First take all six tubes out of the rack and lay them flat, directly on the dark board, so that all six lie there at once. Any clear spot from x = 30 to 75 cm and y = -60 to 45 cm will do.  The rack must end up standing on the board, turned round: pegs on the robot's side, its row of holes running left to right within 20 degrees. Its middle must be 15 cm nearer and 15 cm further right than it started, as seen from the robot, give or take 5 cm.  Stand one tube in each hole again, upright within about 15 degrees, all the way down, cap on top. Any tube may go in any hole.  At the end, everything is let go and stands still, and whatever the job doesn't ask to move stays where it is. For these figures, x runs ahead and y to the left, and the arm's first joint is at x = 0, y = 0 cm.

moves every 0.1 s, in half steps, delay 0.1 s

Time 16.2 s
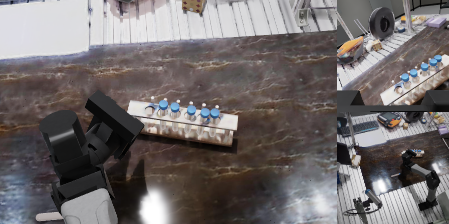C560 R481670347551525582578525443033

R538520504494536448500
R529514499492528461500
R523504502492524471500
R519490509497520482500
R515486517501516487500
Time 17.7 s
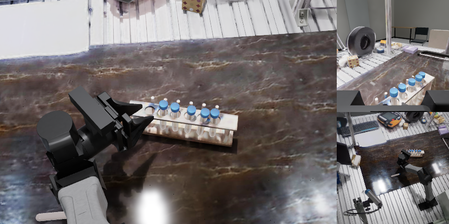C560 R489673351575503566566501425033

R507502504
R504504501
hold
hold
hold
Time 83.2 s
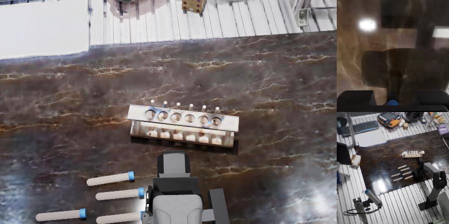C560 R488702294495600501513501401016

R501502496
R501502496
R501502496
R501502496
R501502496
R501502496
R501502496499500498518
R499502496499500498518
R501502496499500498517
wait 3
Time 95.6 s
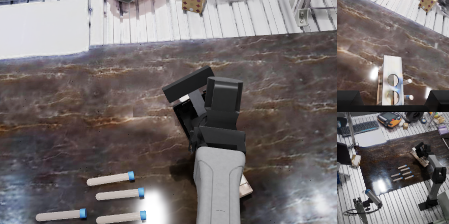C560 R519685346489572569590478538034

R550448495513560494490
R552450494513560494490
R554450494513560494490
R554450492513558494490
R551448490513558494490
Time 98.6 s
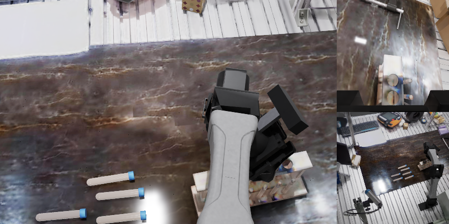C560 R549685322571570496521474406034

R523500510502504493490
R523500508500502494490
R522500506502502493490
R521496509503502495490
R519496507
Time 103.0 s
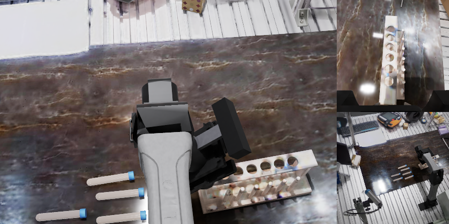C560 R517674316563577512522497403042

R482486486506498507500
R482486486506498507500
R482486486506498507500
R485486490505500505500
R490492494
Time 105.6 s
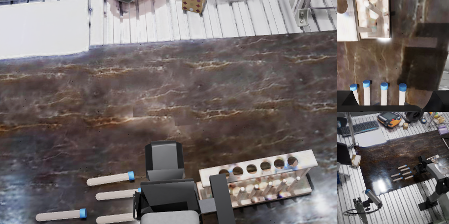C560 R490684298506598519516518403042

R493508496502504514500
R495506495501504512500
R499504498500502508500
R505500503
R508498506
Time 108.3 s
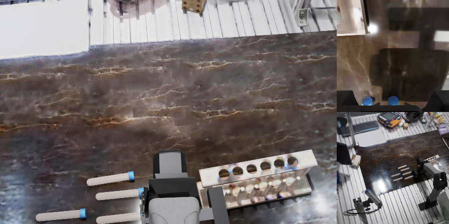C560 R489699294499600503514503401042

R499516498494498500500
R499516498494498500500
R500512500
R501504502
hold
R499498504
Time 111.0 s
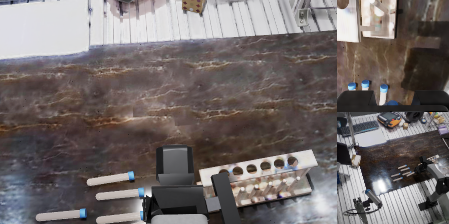C560 R491687298501598522523521405015

R579452487527480468490
R577452486526480466490
R577452486524480465490
R577452486523482463490
R577454486523484461490
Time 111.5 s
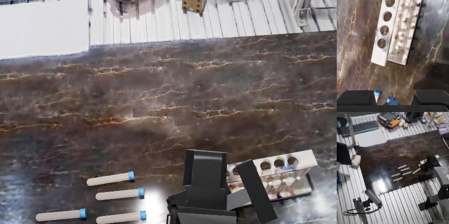C560 R506673301513588546540537416015

R577456486522486459490
R575456488522488457490
R575458488519490456490
R576464490519492454490
R577466492518494452490
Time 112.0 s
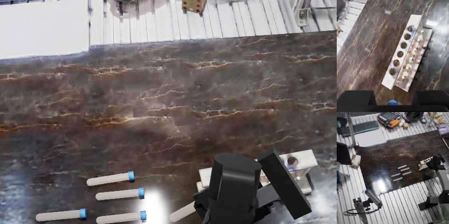C560 R520661304528571564556542429015

R575472492514498451490
R575476494510500452490
R577480500508504454490
R580482504507506457490
R577490510506508459490
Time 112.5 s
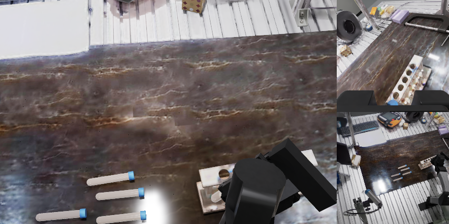C560 R534652310544549576569536437015

R574502515502510460490
R572524522498514461490
R571536525496516462490
R573538524494520462490
R570536521493520465490
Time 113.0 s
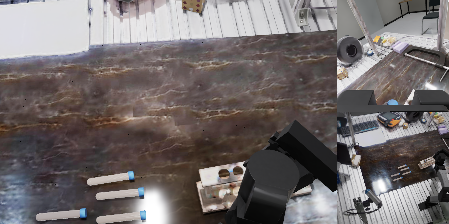C560 R548645321557524579575525438015

R553536504489518474490
R548536500489520476490
R544528501494520477490
R540530502494520479490
R532536496491516484490
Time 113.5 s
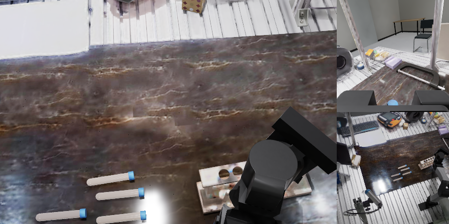C560 R557646328567510574573514433015

R522538490492516486490
R515540486493514488490
R510548483491514490490
R506554484490512492490
R504554484490512492490
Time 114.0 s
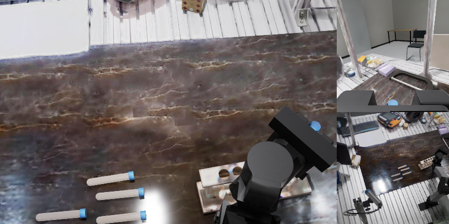C560 R562648329572501569569509428015

R501550487492510492490
R496544486491508496490
R496540485489506499490
R494532485492504500490
R494528485494504500490
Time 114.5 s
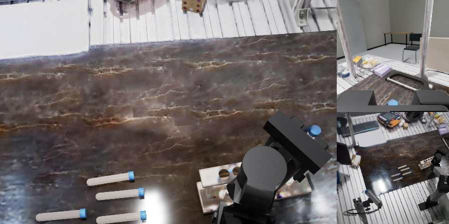C560 R564651329575499566566505425015

R494528485494504502490
R493530488492504502490
R493524489494502502490
R497512495
R499508496
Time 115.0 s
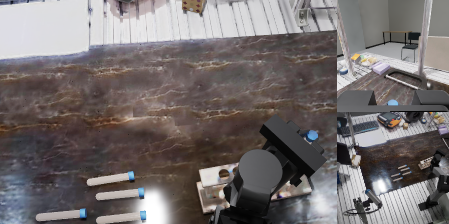C560 R563654328576500566565504425015

hold
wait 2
R501512502496500501490
R499526504494500502490
R500534506492500502490
R500538506490500503490
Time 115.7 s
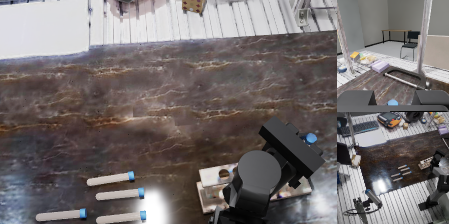C560 R563656328576502565565502424015

R501532504492500502490
R501528504494500502490
R501538502498500501490
R500548500502500499490
R499556498
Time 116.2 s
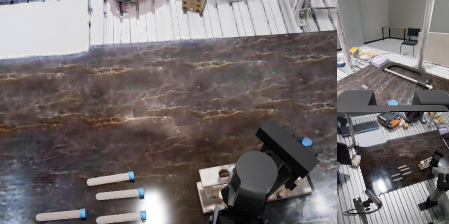C560 R563662328576504565565501424015

R499554498
R500544500
R501528502
R501522502
R501518502
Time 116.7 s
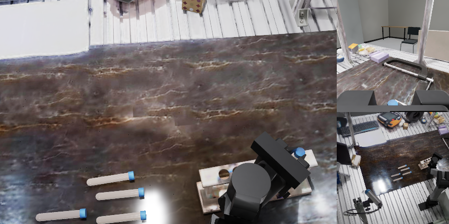C560 R563671328576504565565501424015

R501520502
R501522502
R501522502
R501520502
R500514500
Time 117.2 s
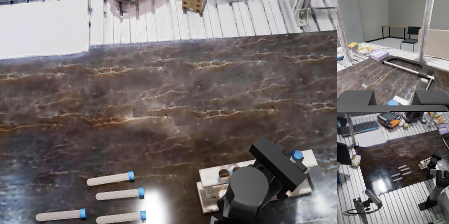C560 R563675328576504565565501424015

R500508500
hold
hold
hold
hold
hold
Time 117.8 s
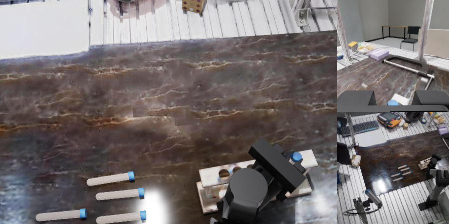C560 R563676328576504565565501424015

hold
R501502502500500500518
R501500502500500500518
R501500502500500500517
hold
hold
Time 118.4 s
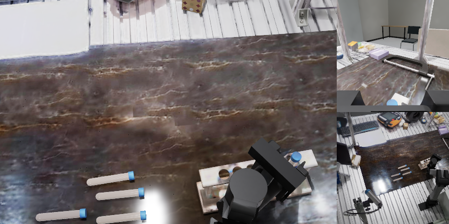C560 R563676328576504565565501424033

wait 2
R490482492
R477468483501498504500
R464458472500498506500
R460440465506500507500
R455438462509500516500
R452454459505502528500
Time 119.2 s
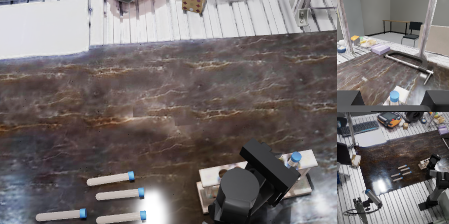C560 R557675324574511566567498425033

R447468456505502536500
R442470460510504539500
R438470463513504540509
R437472465513506542509
R436468470512506544500
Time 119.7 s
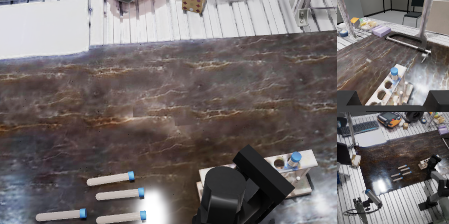C560 R545676314570535563566503425040

R433462474514508544500
R430452488517508547500
R426448495520508551500
R426454501516510554500
R422460504514510554500
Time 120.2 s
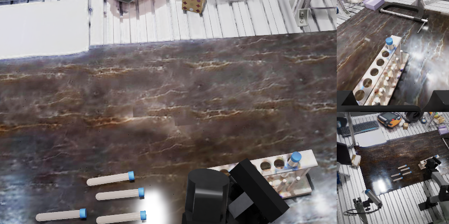C560 R532679303561559553559511420042

R420466509513512555500
R418472510509514556500
R413480515505516557500
R410492518501516558500
R405502523498518556500
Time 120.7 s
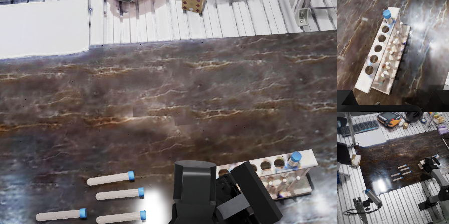C560 R520677299546576546549521415042

R405504525494518555500
R405504534492520556500
R406506537492522554500
R410504536491522552500
R420502532492520546500
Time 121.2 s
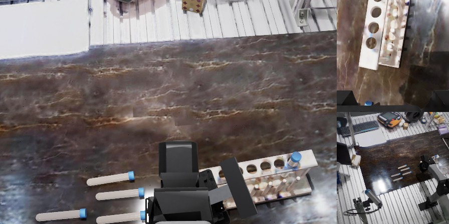C560 R503683302524592530532522408042

R431496529494520541500
R450488524498514530500
R458488520498512525500
R461486519497512521500
R461490519497510521500
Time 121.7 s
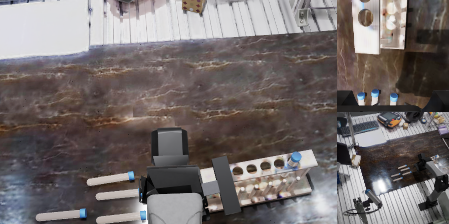C560 R494686305511597522521520404042

R465490518497510519500
R469488517499510519500
R471486516498508517500
R469486515498508517500
R471486514498508515500
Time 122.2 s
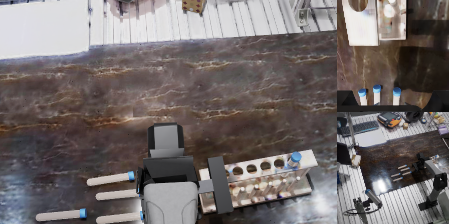C560 R489688306504598517515517403042

R476486513499506513500
R485484512503506510500
R489482511505504509500
R490482509504504507500
R490482509504504507500
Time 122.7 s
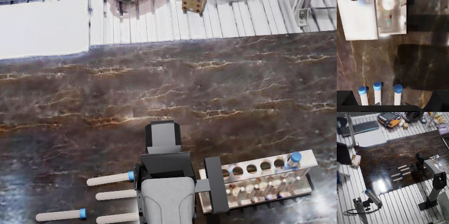C560 R487688307501599516514515402042

R490482511504504507500
R492484510503504505500
R496486507
R498492501
R500496500
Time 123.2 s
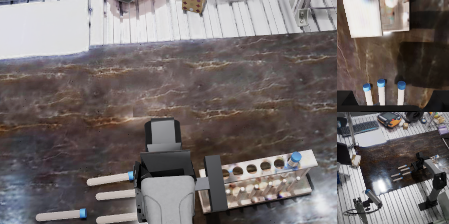C560 R486686308499599517511517402042

hold
hold
R501522496492500500500
R500544494485500500500
R502552493484500500500
R501558489483500498500
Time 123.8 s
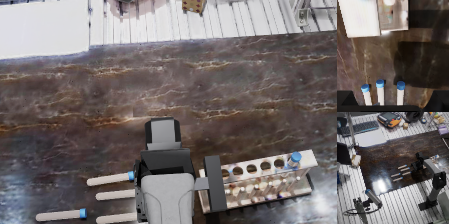C560 R486689308498599514511514402042

R501548489485500498500
R504542491487500499500
R504540491487500499500
R502534491489500499500
R502530491491500498500
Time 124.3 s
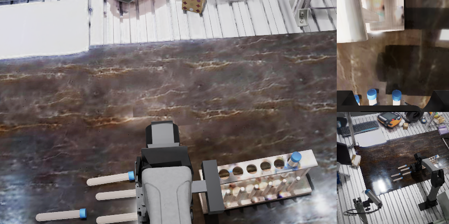C560 R486696307498600506511506401042

R502528493491500498500
R504530491491500498500
R504534491489500499500
R502528491491500498500
R502522493494500500500
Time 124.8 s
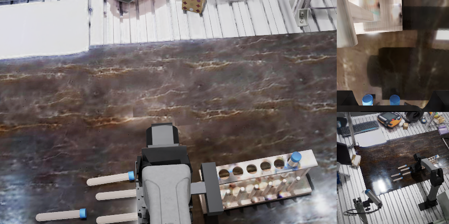C560 R486699306499600502511503401042

R503516495
R503514495
R503514495
R503514495
R503512495
R501510496
R501506496
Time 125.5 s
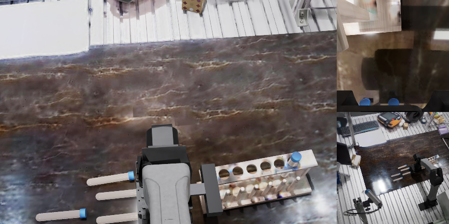C560 R486701306499600500511501401042

R501504498
R501504498
R499504496
R499504496
hold
hold
R501502498
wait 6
R500500500500498500460
R500500500500498500460
R500500500500498500473
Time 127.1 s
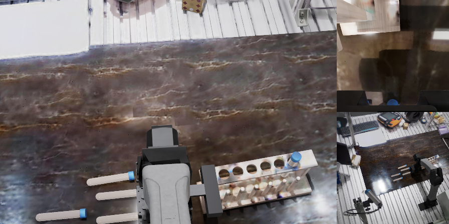C560 R486701305499600500511500401021

R500500500500498500485
R500500500500500500485
R500500500500500500485
R500476506508500500490
R499452511516500500490
R508428514526492495490
R517404516537484490490
R532392520543478484490
R549396520546476477490
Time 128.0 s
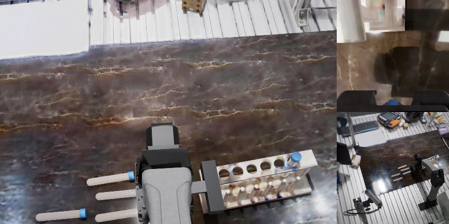C560 R486694307499600509516509402015

R560408515542474472490
R570414512539476469490
R575414511536478465490
R575410511536480464490
R575410511535482462490
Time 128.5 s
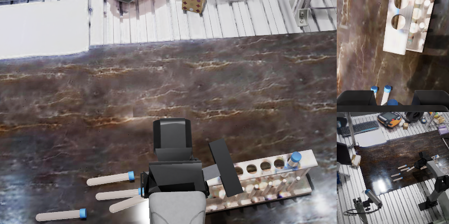C560 R494679311508593535534530411015

R577410508537484459490
R580412505534486456490
R582414503533488454490
R582418503533490452490
R583422501530492451490
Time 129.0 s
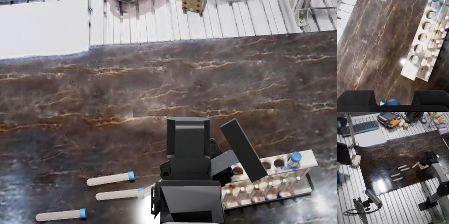C560 R506665316522579558552541425015

R582430499525496448490
R582434497525498446490
R588440497521502449490
R596442495520504449490
R602448495518508450490
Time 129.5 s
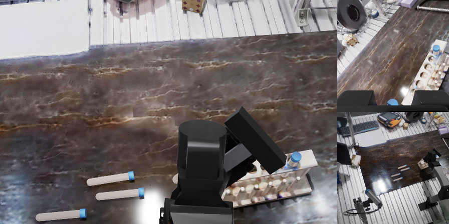C560 R519655320537557573568537437015

R602454493516510450490
R602466493514512451490
R602474493513516449490
R599484492509518450490
R592496490505520455490
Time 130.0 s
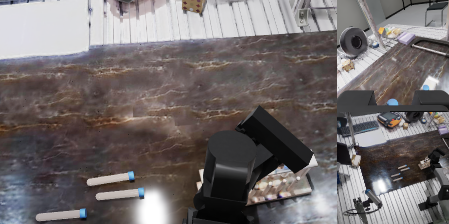C560 R537649325554529579575527439015

R574508489498518468490
R563520489492520471490
R556514491497518474490
R553510490500520475490
R548512485497518480490
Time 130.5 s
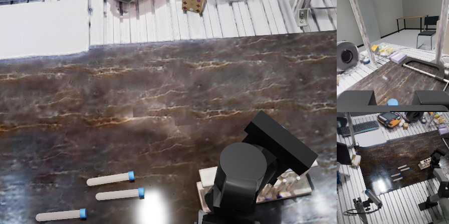C560 R548649328564511576575515435015

R537516484496518485490
R529516484496516486490
R525518485497516488490
R521520486497514490490
R519520487499514490490
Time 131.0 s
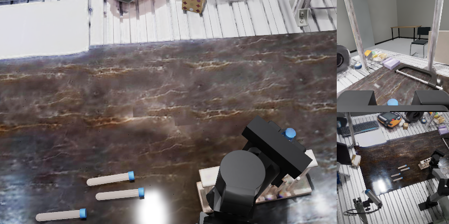C560 R552652328569504572572508431015

R515520488500512492490
R513514486497510495490
R509510487497508497490
R508500490499508498490
R506498492499506498490
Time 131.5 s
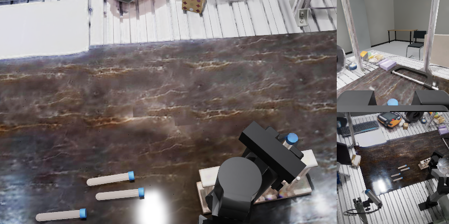C560 R554655327572501570570505428015

R506500492500506500490
R506498492500506500490
R504498493
R503498495
R501498498
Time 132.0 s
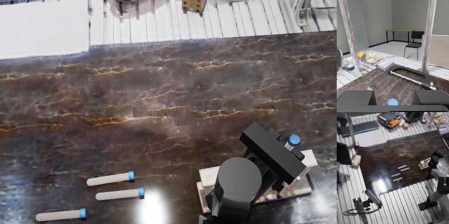C560 R555655326573501568568504427015

hold
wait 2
R501512502498500501490
R501524504494500502490
R502534506492500502490
R502538506490500503490
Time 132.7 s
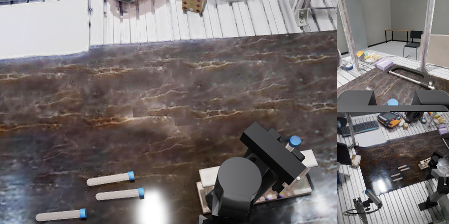C560 R555656326574502567567504426015

R502534506492500502490
R499530504492500502490
R499540502498500501490
R500550500502500499490
R499562498
